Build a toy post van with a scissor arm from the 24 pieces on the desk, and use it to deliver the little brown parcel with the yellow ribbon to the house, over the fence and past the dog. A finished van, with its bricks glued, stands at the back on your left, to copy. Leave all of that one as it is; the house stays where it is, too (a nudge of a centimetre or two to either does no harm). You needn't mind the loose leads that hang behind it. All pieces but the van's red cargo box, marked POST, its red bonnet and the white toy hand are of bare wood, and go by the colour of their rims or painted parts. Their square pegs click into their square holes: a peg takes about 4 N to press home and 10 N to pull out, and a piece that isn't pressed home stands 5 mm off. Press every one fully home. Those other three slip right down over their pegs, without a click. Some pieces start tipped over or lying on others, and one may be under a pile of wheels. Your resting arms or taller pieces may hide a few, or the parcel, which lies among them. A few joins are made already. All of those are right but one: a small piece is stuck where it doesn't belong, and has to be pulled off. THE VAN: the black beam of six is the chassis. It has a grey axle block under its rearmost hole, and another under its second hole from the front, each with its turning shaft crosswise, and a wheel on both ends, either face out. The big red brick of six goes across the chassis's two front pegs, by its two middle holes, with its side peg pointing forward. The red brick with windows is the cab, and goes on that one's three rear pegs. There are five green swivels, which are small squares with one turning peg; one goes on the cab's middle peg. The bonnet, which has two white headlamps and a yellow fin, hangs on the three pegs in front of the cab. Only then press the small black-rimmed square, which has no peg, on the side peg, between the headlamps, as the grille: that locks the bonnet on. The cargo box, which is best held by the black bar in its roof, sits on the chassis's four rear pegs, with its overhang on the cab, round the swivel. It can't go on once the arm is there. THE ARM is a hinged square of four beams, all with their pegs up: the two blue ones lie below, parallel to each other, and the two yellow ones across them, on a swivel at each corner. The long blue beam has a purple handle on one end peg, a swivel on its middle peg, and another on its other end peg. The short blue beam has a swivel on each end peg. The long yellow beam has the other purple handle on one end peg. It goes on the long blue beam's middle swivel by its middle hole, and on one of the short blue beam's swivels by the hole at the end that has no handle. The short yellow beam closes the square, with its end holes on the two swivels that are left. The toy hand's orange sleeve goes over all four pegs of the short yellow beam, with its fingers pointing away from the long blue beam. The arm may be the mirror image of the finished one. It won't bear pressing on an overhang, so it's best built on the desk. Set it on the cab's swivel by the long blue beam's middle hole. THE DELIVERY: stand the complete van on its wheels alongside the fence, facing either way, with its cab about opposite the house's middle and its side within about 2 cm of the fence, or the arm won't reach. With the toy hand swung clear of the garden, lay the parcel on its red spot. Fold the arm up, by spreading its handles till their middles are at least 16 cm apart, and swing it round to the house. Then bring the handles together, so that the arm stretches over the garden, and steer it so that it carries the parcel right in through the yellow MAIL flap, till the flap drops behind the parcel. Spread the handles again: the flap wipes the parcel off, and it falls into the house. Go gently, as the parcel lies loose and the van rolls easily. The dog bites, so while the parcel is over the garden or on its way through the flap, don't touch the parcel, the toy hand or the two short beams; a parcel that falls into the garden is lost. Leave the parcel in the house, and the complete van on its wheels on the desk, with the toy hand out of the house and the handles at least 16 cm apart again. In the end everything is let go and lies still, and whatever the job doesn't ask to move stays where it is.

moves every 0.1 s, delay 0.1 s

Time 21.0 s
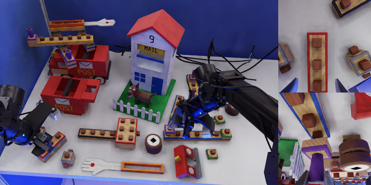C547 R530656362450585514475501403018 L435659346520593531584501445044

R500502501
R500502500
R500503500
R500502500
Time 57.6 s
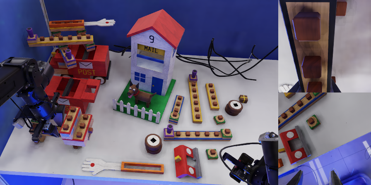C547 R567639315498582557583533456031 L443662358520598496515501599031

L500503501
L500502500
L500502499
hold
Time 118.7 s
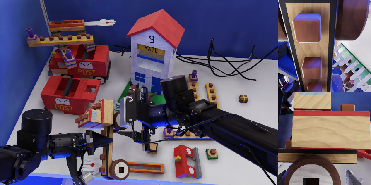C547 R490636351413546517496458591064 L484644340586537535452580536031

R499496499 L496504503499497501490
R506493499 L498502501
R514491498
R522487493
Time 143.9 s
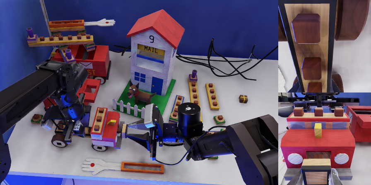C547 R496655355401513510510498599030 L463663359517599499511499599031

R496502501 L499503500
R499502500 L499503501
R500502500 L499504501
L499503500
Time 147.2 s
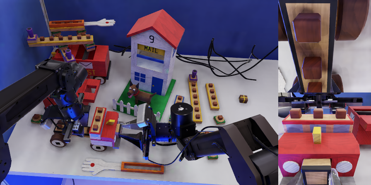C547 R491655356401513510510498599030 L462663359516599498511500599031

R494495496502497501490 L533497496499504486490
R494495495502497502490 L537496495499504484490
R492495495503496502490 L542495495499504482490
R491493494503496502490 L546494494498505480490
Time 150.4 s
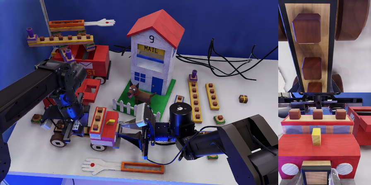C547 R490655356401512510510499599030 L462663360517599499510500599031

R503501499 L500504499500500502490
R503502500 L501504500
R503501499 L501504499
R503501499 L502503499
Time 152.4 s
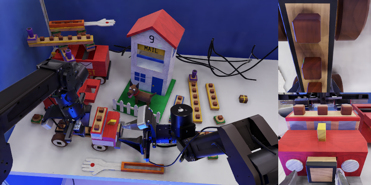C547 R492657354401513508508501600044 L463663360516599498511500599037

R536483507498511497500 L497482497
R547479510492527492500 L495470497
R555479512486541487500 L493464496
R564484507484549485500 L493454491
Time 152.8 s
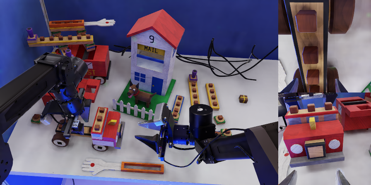C547 R507652355406521526528508596044 L463657361516599499512499599044

R572493499483550485500 L492448485499499500500
R575505489484548486500 L496452482504509502500
R575509483487545487500 L502459482509519504500
R573514476490541488500 L510472486516535509500
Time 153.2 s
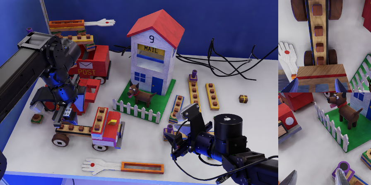C547 R531650351439546565577513562044 L461640358516599503518494598044

R572515472492538489500 L517482489521547512500
R566516471495535489500 L519489493524553516500
R560517471496532490500 L518491495525553518500
R543520481498523493500 L517493493525553521500
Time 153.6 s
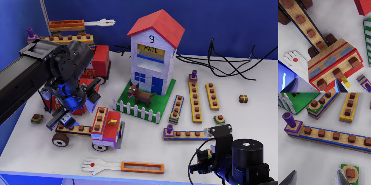C547 R555656339479560577597505523044 L468636353508598520570480569044

R528523491500515495500 L517493492526552522500
R514517504502508497500 L513494492524546522500
R508509514504505499500 L511495493522540521500
R506500513505504499500 L506499500515525514500
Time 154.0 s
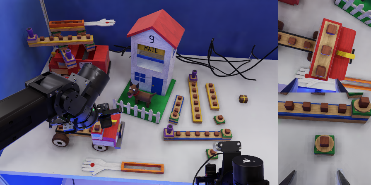C547 R562666334493564576600500509044 L474636347504590543599491508044

R506494509504503499500 L503502506509513508500
R506492506504503499500 L500500506505505503500
R505494505503503499500 L498497503502501502500
R505495504503503499500 L498496502
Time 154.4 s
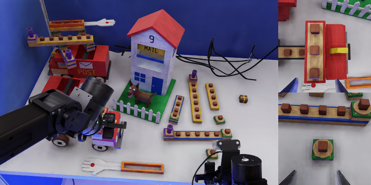C547 R563667336493563578600500509044 L476638347505586551599501489044

R505495504503503499500 L498495501
R504496503502502499500 L498496501
R503498502 L498497501
R501499501 L498498500
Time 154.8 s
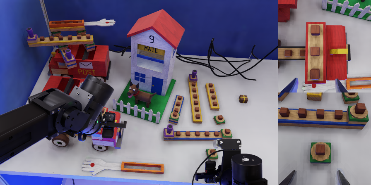C547 R563666337495561579600499507044 L476638348505586552599501489044

hold
hold
hold
hold
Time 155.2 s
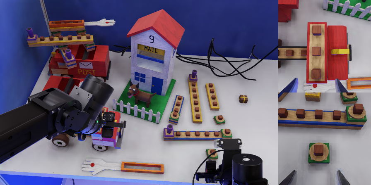C547 R564666337495561579600499506044 L476638348504586552599502489044

L500505506
L501511511500501499500
L502519516
L504523517
L504520513
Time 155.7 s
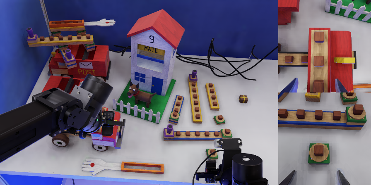C547 R564666337495561579600499506044 L475642352504585552599501490044

L504515508
L503508504500501499460
L503505502500501499460
L502503500500501500469
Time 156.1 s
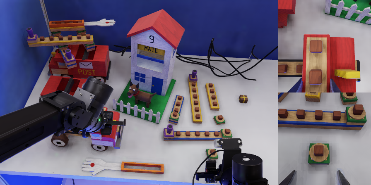C547 R564666337495561579600499506044 L476646355505585552599501490031

L502503500500501500470
L501503500500501500470
L501503500
L501503500
L501503500
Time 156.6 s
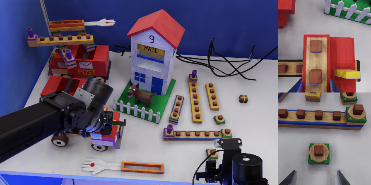C547 R564666337495561579600499506044 L476646355505585552599501489031

L501503500
L501503499
L501503499
L501503500
L500503500
L502494502501500499490
L504485505503500498490
L516483507503503498490
L528482509504506498490
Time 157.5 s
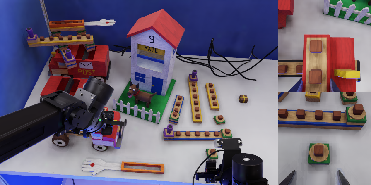C547 R564666337495561579600499506044 L477646355505585552599501489031

L541482509504509498490
L548484508504511498490
L546485513504512498490
L543485518504513499490
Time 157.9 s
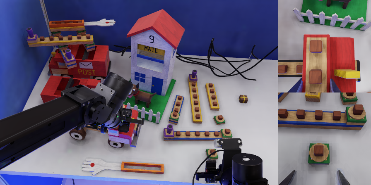C547 R564666337495561579600499506044 L491644357512585551597500476031

L529484522504510499490
L517484522505507499490
L507485514504504499490
L503486508504501498490
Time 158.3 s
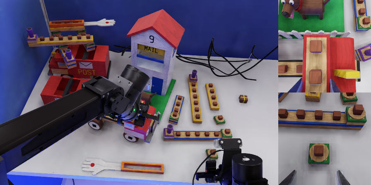C547 R564666337495561579600499506044 L501644363519585549593500464031

L501485505504500498490
L502485506504500498490
L503485505504500498490
L503485505504499498490
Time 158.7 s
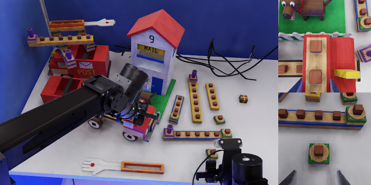C547 R564666337495561579600499506044 L501644364519585549593501464031

L502487504503499498490
L501490503503499498490
L501492502
L501495502
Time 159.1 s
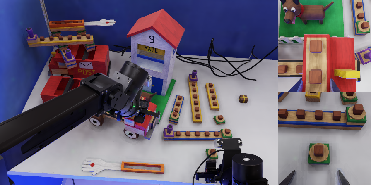C547 R564666337495561579600499506044 L501642365520584551593500464031

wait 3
L499505501499500501490
L498510501498500501490
L498513501497500502490
L499516501497500502490
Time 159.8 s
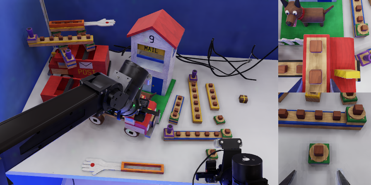C547 R564666337495561579600499506044 L501642365520583552593500464031

L499515500497500501490
L499511500
L499509500
L499508500
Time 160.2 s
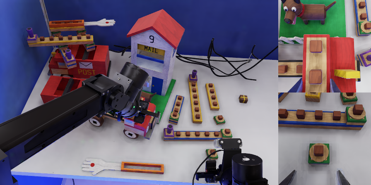C547 R564666337495561579600499506044 L501644366519584551594500465031

L500507499
L500507499
L500507499
L500507499
L500506499
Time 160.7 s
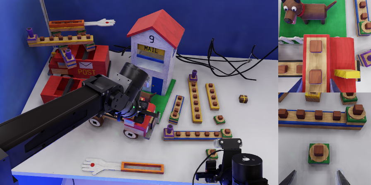C547 R564666337495561579600499506044 L501645366519584550594500465031

L500504499
hold
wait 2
L500501500500500500515
L500501500500500500515
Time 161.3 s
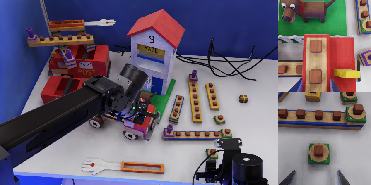C547 R564666337495561579600499506044 L501646365519585550593500464031

L500501500500500500512
L498503496
L497503496
L498503496
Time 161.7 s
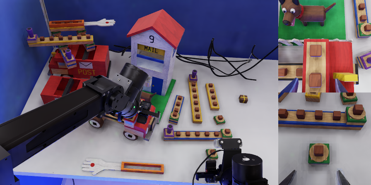C547 R564666337495561579600499506044 L502645366520584551593500464044

L498502497
L498495495
L497488491
L495476487
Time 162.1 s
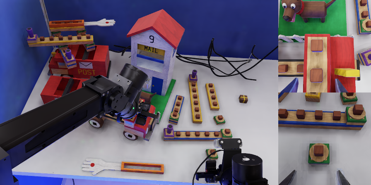C547 R564666337495561579600499506044 L501645365519585550593500464044

L495469484
L491470493
L488473503500498500500
L471483518501496500500
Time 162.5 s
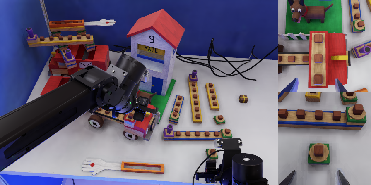C547 R564666337495561579600499506044 L499633361519584551593500464044

L455491530502494499500
L443497536503493499493
L442497536505494498493
L443498533505495498489
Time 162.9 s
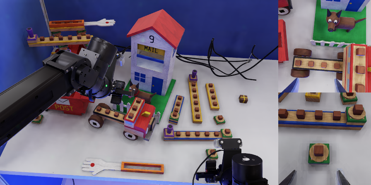C547 R564666337495561579600499506044 L480630372515583554597500474040

L443498531506495498493
L442501527506496499490
L441503525506496499493
R500504507500501500500 L451509519506497499500
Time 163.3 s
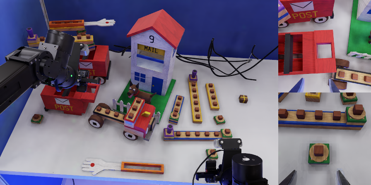C547 R564666337495561579600499506044 L456631383510579560598500483028

R500509514 L460514515505497500500
R500512520 L481524510504500500500
R500513522 L496532508503501499500
R500510519 L504528509
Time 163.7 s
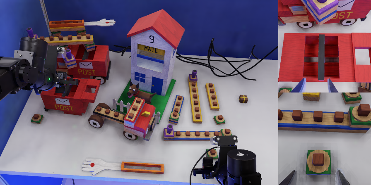C547 R563670342496562578600499506044 L442639387507577563599501488026

R500507514 L504519512
R500502507501500501460 L503508509
R500501502501500501460 L503503505
R500500501500500500470 L503500504
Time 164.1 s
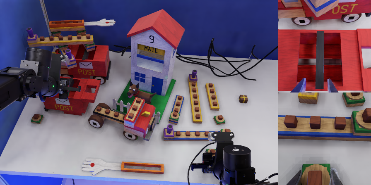C547 R564672347497561579600499505031 L442646389507577564599501488026

R500500500500500500471 L502500503
R501501499500500500471 L502500503
R501501499500500500471 L502501502
hold
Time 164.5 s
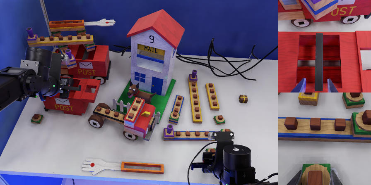C547 R563672347497561579600499505030 L443646389508576564599501487026

hold
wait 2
R500493500
R500485500
R499466503
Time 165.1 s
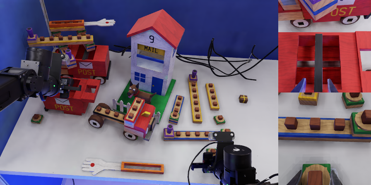C547 R564671347497561579600499505030 L443646390508576564599501487026

R499453505
R499442504
R499441501496500500490
R490445507494503501490
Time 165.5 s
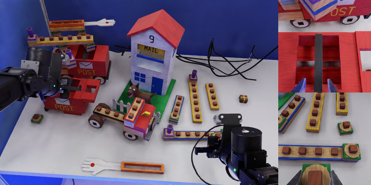C547 R563651350496559581600500505030 L443646390508576564599501487026

R481450513492507502490
R468463520490511502490
R461472526489514502490
R452486526491516501490
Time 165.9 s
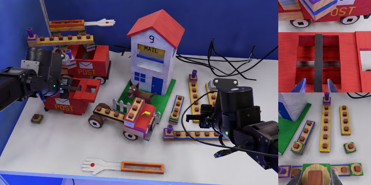C547 R553631359500564577600502497030 L443646390508576564599501487026

R449492524494517500490
R445499518497516498490
R444502515500515498490
R442506507502514497490
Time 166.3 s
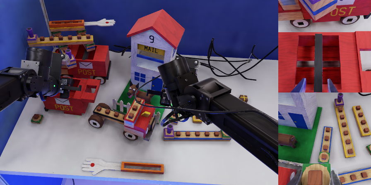C547 R530628369513568572598502481030 L443646390508576564599501487026

R442508502504513497490
R450509496506511496490
R458509492507509496490
R478507494505507497490
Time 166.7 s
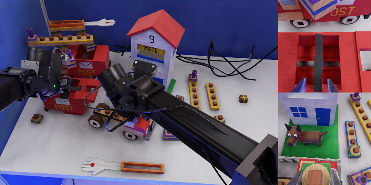C547 R506633370523564573595500469030 L443646390508576564599501487026

R491507496503505498490
R502501499502504498490
R504497500502503498490
R504495499
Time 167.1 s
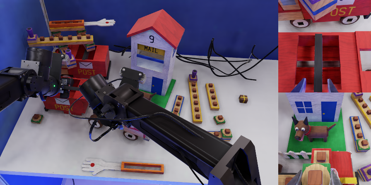C547 R501637369527562574594500465030 L443646390508576564599501487026

R504495499
R503495499
R503496499
R502497499
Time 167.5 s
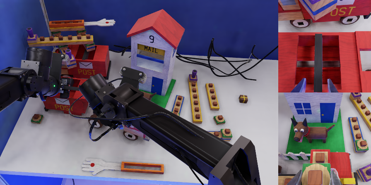C547 R502636369528561574594500465030 L443646390508576564599501487026

R501498499
hold
hold
hold
